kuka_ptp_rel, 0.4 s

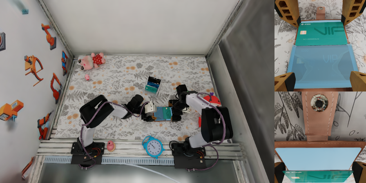R joints 8 89 46 -46 -17 95, 233 -224 24, -3 29 -96, -100 -5 1, 84. L joints -51 117 50 31 32 22, 228 -112 26, 3 -87 -49, -100 -3 0, 66. Camera -118 -12 946, 48 2 -87, 2 -100 -1

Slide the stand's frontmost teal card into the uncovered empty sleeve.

R: PTP_REL {A1 0.54, A2 -0.15, A3 -0.21, A4 0.21, A5 0.03, A6 0.57}
R: GRIP(79.6)
L: PTP_REL {A1 0.06, A2 -0.19, A3 -0.33, A4 0.31, A5 0.33, A6 -0.01}
L: GRIP(66.2)
